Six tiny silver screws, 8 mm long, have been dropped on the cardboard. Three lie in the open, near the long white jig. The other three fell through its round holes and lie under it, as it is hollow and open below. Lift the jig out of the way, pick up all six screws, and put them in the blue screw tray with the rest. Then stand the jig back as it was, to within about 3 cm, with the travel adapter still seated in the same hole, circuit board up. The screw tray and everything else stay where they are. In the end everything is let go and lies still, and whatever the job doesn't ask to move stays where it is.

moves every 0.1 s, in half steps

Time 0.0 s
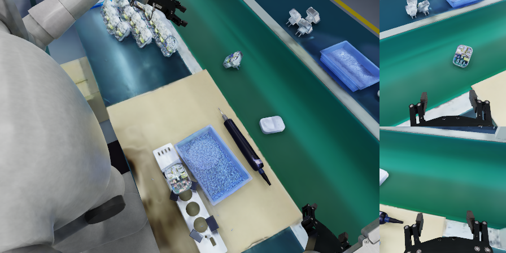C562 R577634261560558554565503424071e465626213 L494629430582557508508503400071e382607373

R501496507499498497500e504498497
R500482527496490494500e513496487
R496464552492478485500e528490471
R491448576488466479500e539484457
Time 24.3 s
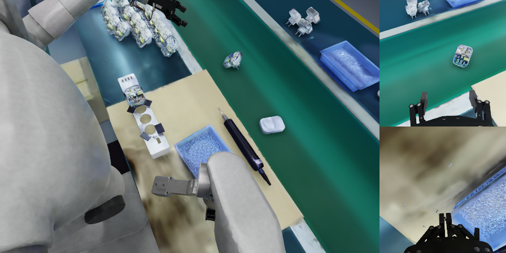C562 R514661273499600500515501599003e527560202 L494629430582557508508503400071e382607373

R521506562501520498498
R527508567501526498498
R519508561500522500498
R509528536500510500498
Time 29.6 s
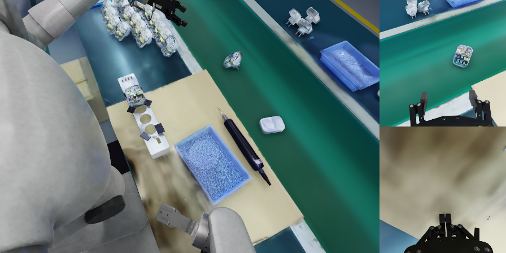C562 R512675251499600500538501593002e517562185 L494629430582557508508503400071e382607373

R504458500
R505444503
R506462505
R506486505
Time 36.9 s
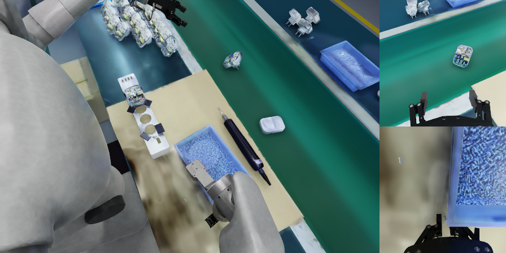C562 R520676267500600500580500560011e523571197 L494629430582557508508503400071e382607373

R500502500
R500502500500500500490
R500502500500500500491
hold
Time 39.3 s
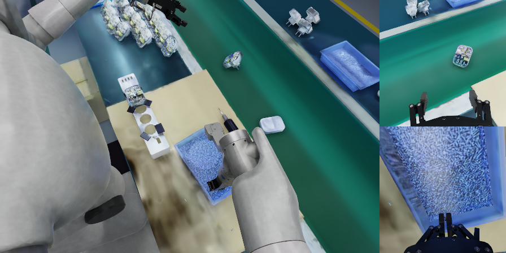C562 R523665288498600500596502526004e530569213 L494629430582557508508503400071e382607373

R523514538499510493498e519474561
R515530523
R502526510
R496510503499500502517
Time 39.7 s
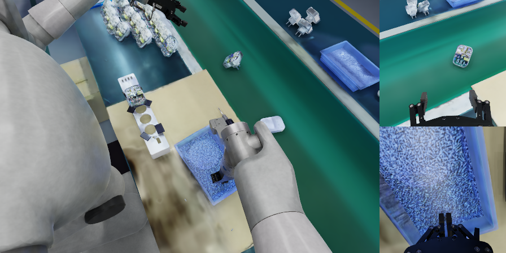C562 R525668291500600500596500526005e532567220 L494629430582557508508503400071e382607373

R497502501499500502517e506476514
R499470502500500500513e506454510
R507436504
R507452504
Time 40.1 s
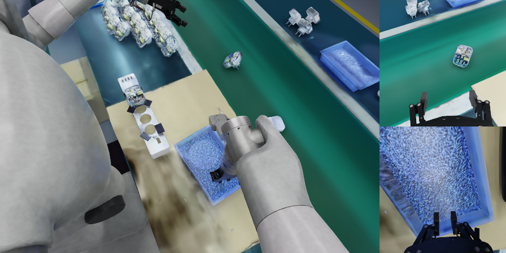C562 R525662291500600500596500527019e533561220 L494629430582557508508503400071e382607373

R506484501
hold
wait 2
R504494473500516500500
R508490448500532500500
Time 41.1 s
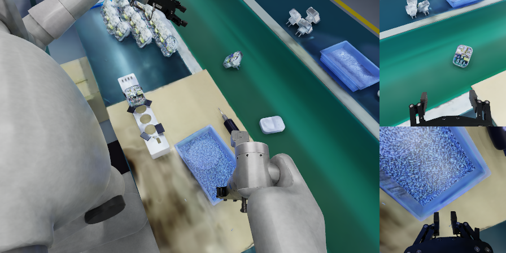C562 R528661275501600500600499491019e528561204 L494629430582557508508503400071e382607373

R505530440499538502500
R505532440499540502500e483490462
R504530442499538502500e485484468
R512522450498530499500
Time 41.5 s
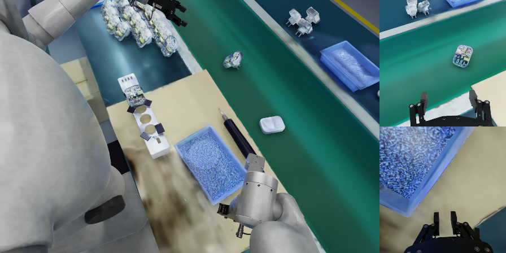C562 R529667264500600500594500465019e525561196 L494629430582557508508503400071e382607373

R510516462501524498500
R503520472500520500500
R497522479499518502500
R499522484499516502500
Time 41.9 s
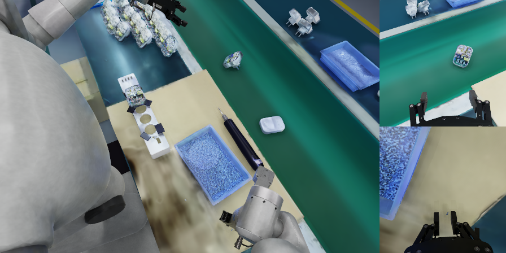C562 R530671260500600501588500452019e522561193 L494629430582557508508503400071e382607373

R499518484500514500500e502496501
R500516487498512499500e501494503
R504508493498508499500
R503510499
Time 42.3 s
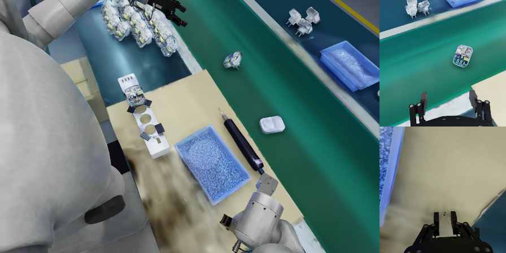C562 R530674257500600500583500445019e522561193 L494629430582557508508503400071e382607373

R498514499
R497514501
R496510500
R498506499
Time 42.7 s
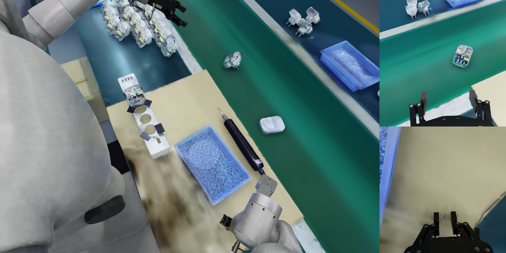C562 R530675257500600500583500445019e523561193 L494629430582557508508503400071e382607373

hold
hold
R497502501
R497502501
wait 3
R498502499500500500494
R498506499500500500494
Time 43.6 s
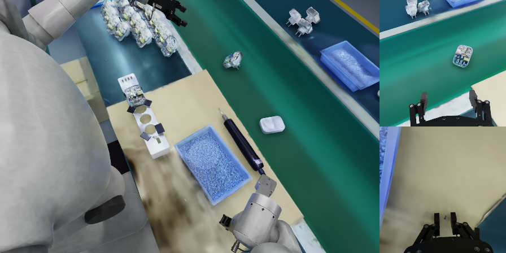C562 R530676257500600500584500445016e523562193 L494629430582557508508503400071e382607373

R500506500500500500492
R500504500500500500495
hold
R500502500
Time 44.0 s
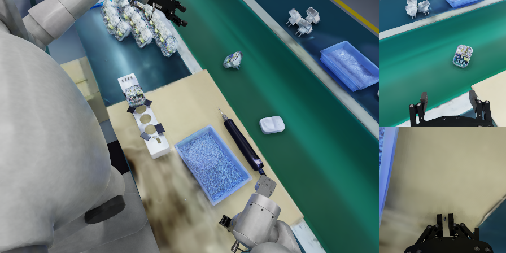C562 R530676257500600500583500445009e523562194 L494629430582557508508503400071e382607373

R500502500500500500491
R498502499500500500492
hold
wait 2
R500488500
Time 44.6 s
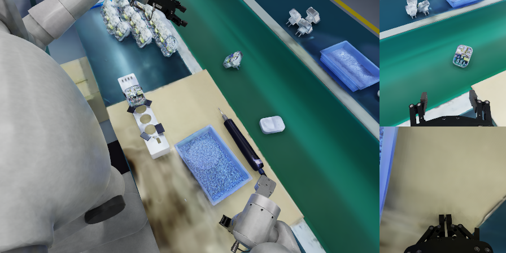C562 R530676257500600500584500445003e523562193 L494629430582557508508503400071e382607373

R500476500
R504458502
R505444503
R507460504
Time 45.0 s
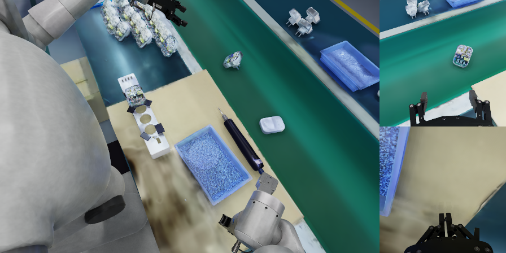C562 R529668257500600500584500445003e522559191 L494629430582557508508503400071e382607373

R509484504
R504496500
R504496502
R504496502
R504498502
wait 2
R493492528500488500498
R484484555500476500498
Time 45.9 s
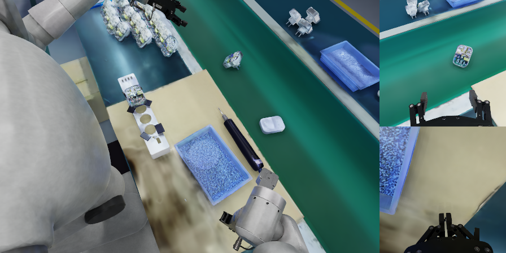C562 R529667260500600500586500449003e523559193 L494629430582557508508503400071e382607373

R484486555502476501498
R481486555502476501498
R478484563500472500498
R481486555500476500498
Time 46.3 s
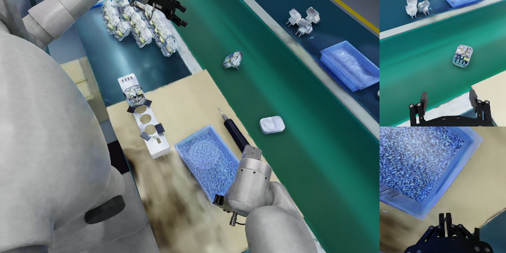C562 R524663273500600500595500467003e528558204 L494629430582557508508503400071e382607373

R481490555500476500498e525482562
R479492564500472500498e525478575
R487492554501476498498
R486504551501478498498
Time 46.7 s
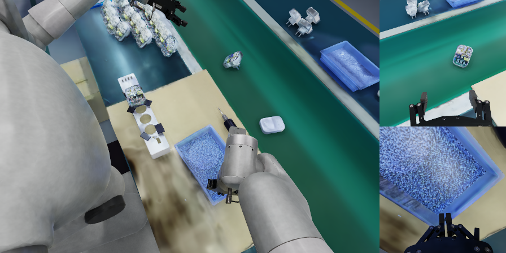C562 R522662282500600501598500482003e532556215 L494629430582557508508503400071e382607373

R479512559500474500498
R476514553499476502498e512488575
R485528530500490500498e508490560
R498534517
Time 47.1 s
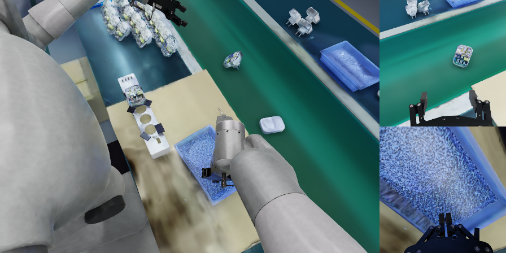C562 R519666291500600501600500493003e534555226 L494629430582557508508503400071e382607373

R496526507
R493512501497498501517
R496504498499498502517e501486516
R498472499500500500513e499462506
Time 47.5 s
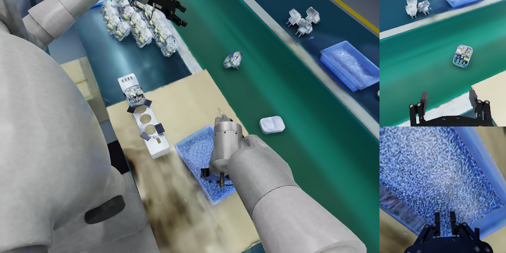C562 R518668291499600500600501493018e534555228 L494629430582557508508503400071e382607373

R504438500
R505454503
R505484503
hold
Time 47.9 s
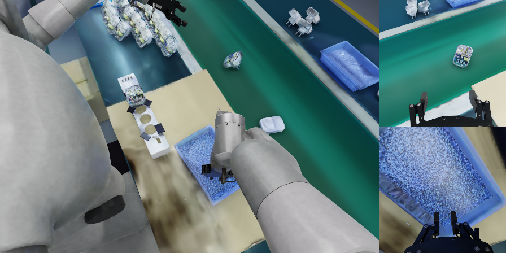C562 R518661292500600501600500493019e533549227 L494629430582557508508503400071e382607373

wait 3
R477500484499484502500
R453500470500468500500
R439502461499464502500
R439502461499464502500
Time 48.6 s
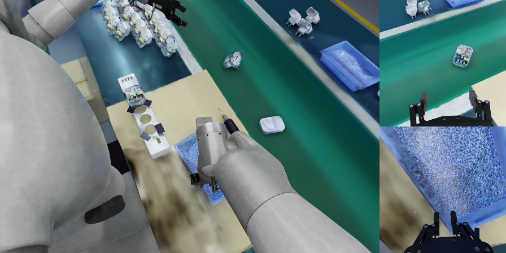C562 R509661286500600501599500515019e533549225 L494629430582557508508503400071e382607373

R443506462500466500500e498488504
R442512464499466502500e500492509
R451524469497464501500
R459532475499466502500
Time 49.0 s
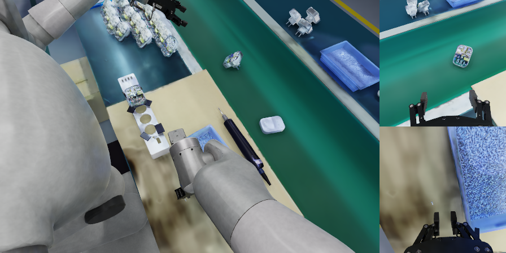C562 R500664280501600501592499539019e533548227 L494629430582557508508503400071e382607373

R467526481499478502500
R481526488497484501500
R489530495499484502500
R491528496499486502500e502526505
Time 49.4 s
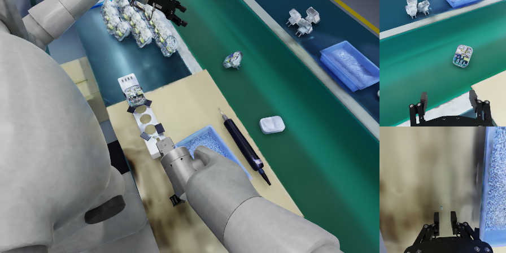C562 R497669278500600500586500551019e533550230 L494629430582557508508503400071e382607373

R493524496500488500500e503528499
R491520496499492502500
R494516495499492502500
R496512498500494500500
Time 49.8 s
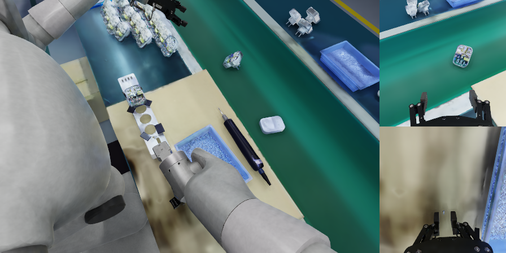C562 R496673278500600501583500556019e534554230 L494629430582557508508503400071e382607373

R496512498e501522494
R496514500e500526491
R495516497
R496510498
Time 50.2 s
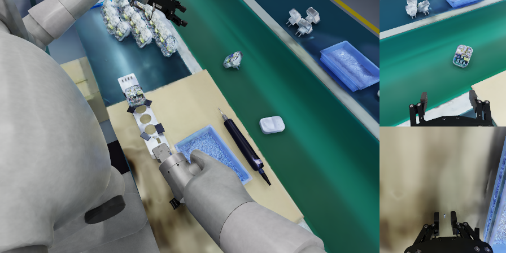C562 R496675278500600500582499557019e534557230 L494629430582557508508503400071e382607373

R496504498
R496502498
R498502499
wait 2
R497504501499500502494
R498508504499500502494
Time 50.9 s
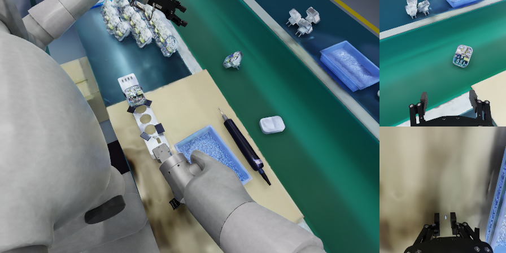C562 R496676278500600500583500556014e534557230 L494629430582557508508503400071e382607373

R498506504500500500492
R497504501500500500495
R496504500
R497504501e500514491
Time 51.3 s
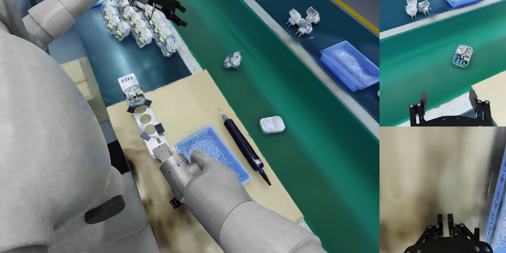C562 R496676278500600500582500557008e534558230 L494629430582557508508503400071e382607373

R496504498500498500493e500514491
R496504498499500502493
hold
hold
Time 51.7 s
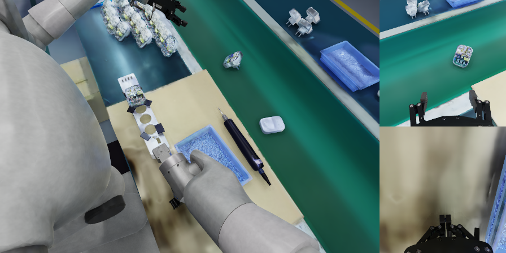C562 R496677278500600500582500557002e534559229 L494629430582557508508503400071e382607373

hold
hold
R498488499
R498476499
R501436503
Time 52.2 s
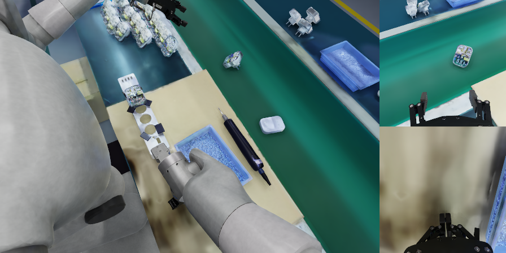C562 R495673277499600499582501557002e534557229 L494629430582557508508503400071e382607373

R505404503
R510434507
R512476508
R504496502
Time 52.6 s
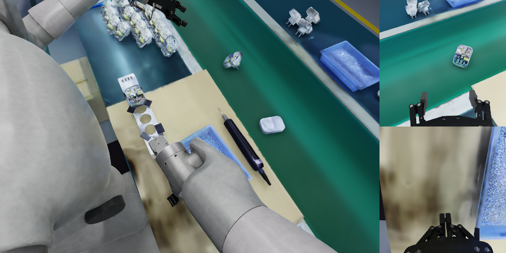C562 R495663278499600500582501557002e533551226 L494629430582557508508503400071e382607373

hold
hold
R506496532500504500500
R510494561500508500500
R510496574503506499500
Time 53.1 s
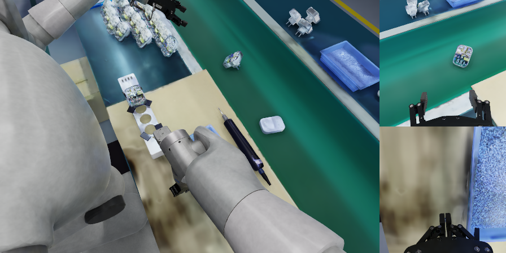C562 R497662285499600500584501553002e533551230 L494629430582557508508503400071e382607373

R504498547e497480555
R504504547500504500500e495474564
R515504563499506497500
R515504577501506498500
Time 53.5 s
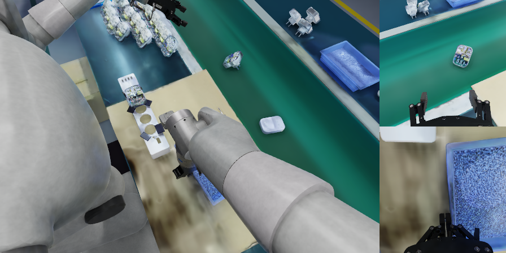C562 R499663299499600500587500549002e532549243 L494629430582557508508503400071e382607373

R504504547
R502508546500504500500e486484555
R504510560500506500500e481484569
R515506572500504496500
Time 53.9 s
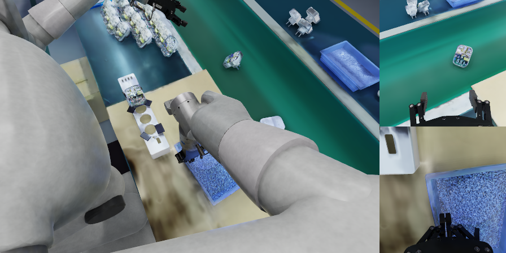C562 R500664308499600500589500546002e530548252 L494629430582557508508503400071e382607373

R505504547
R499520524
R498536513
R496530507
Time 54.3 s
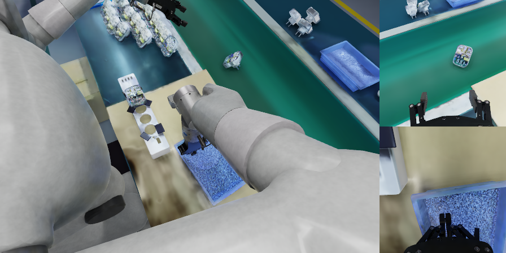C562 R501668313500600500589500545002e529551257 L494629430582557508508503400071e382607373

R495512502499500502518
R497502501500500500518
R498470499500500500514
R498440499e497448492
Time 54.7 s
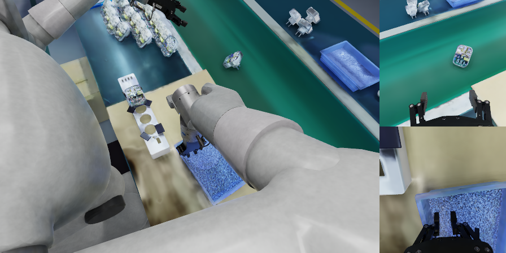C562 R500663313499600499589502545019e528549257 L494629430582557508508503400071e382607373

R504454504e496456496
R508482506
hold
hold
hold
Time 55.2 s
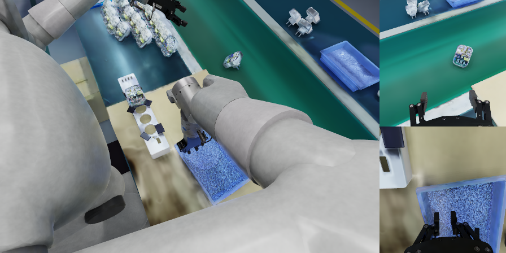C562 R501661313500600500589500545019e528546257 L494629430582557508508503400071e382607373

R473494513509500504512
R446488527516500508512
R441486529515500510507
R439492528515500510500
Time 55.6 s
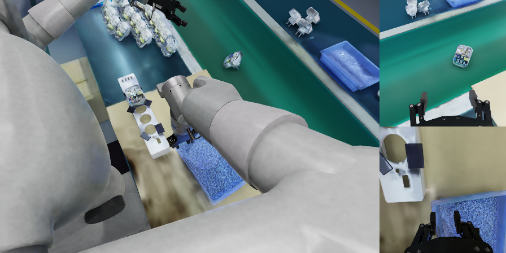C562 R492659319495599510589500545030e529547256 L494629430582557508508503400071e382607373

R434496530518500509500
R437498524517500511500
R435500523517500511500
R433500527517500511500
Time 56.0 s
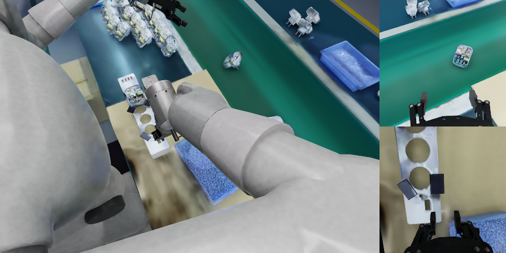C562 R480658325489597523590499544030e529552256 L494629430582557508508503400071e382607373

R433500522515500510500
R434500525515500510500e499550502
R432502524515498510500e499556502
R436502522514500512500
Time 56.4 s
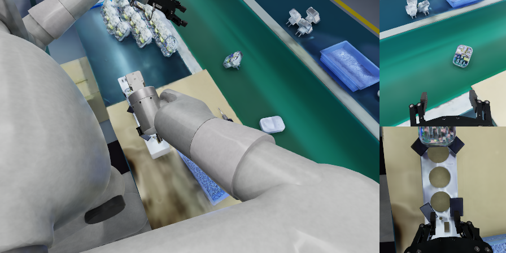C562 R467658330484593534590499544030e529560257 L494629430582557508508503400071e382607373

R456502512508500506500
R469504513506498505500
R470506521508498506500
R475508519509500504500e494540499
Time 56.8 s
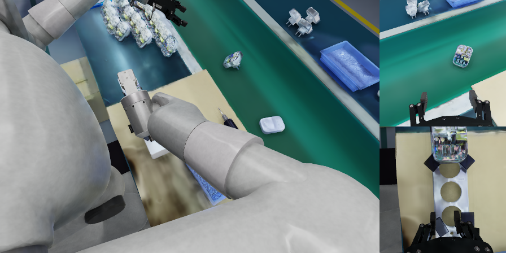C562 R461658334480590540589500545030e528565258 L494629430582557508508503400071e382607373

R478508513505500503500e496542496
R482508509504502504500
R487506509
R487506507503500504500
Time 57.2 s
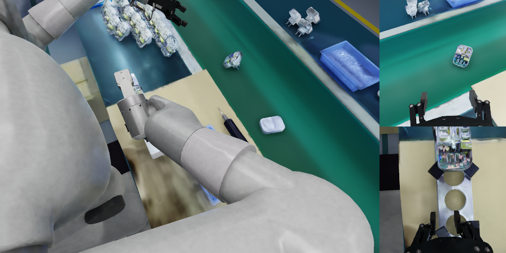C562 R458659336479588543589500545030e527570258 L494629430582557508508503400071e382607373

R488504510
R489504508504500502500
R487504507e496528494
R492504503e496528489
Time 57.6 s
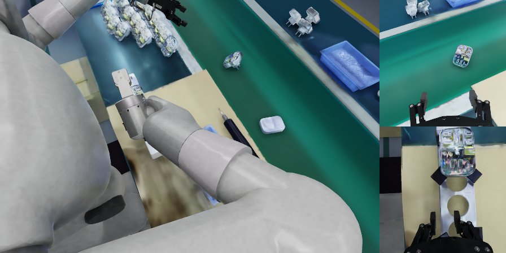C562 R456660338478587545589500545030e526573258 L494629430582557508508503400071e382607373

R495502502
hold
hold
hold
R500518509
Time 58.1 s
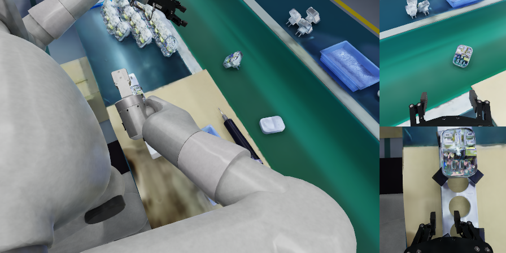C562 R456661338478587545589500545030e526575258 L494629430582557508508503400071e382607373

R496532516
R487536516
R486534515e483538507
R487532513e484540501
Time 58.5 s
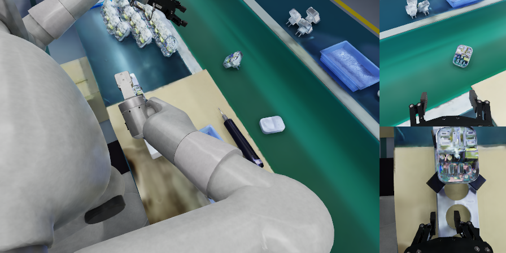C562 R455667342478587545589499545030e523580260 L494629430582557508508503400071e382607373

R484528510
R487520507
R490514506
R494508504499500502471e494518495
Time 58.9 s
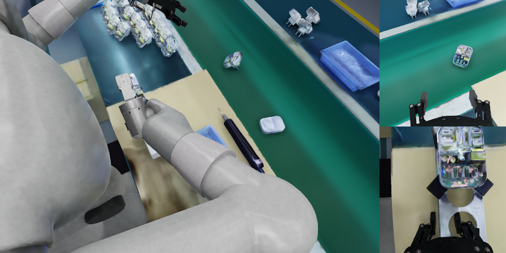C562 R454671344478587545589500545024e521584261 L494629430582557508508503400071e382607373

R496502500501498503470e497514492
R496500498501500503482
R501500498500500500487
R500500500500500500487
R500500500500500500487
R498492499
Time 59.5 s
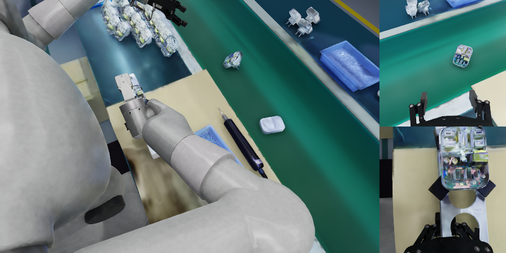C562 R453671343477586545589501545015e521585260 L494629430582557508508503400071e382607373

R496484498
R490464497
R488448496e502508487
R493464501e502510487
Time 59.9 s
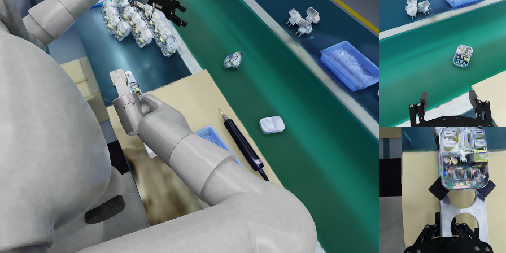C562 R452664342477587544589500545015e522585259 L494629430582557508508503400071e382607373

R495488502
hold
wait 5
R515498474
R529496447
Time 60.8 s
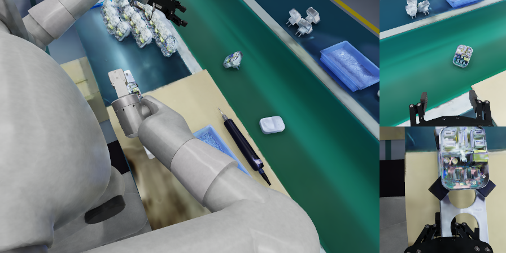C562 R452663339477586545589501545015e523585255 L494629430582557508508503400071e382607373

R536498437
R537498438
R538500436
R539502439498498499490
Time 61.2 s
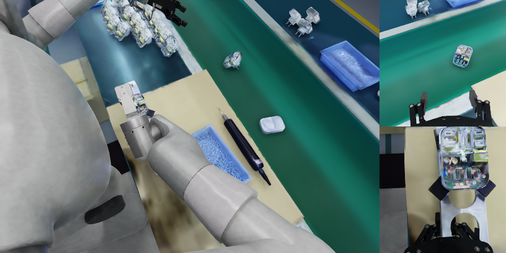C562 R459663326476586545589501546015e528581242 L494629430582557508508503400071e382607373

R539500439e516482428
R542500438e512482421
R538502436
R537502436
